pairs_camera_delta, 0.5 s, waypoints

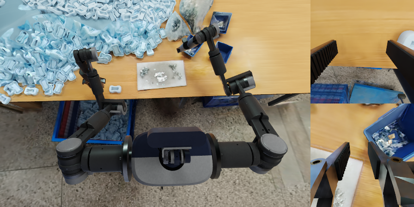R 179 -361 1147, -11 -14 98, 93 -36 5, 30. L -385 -112 1133, -3 35 94, 100 -4 5, 75. Camera 1090, 0 -30 -95

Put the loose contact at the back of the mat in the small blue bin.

R: position x=-177 y=+95 z=+14 rotation rx=-2.8 ry=-1.1 rz=+4.0 grip=+2 | L: position x=+0 y=+0 z=+0
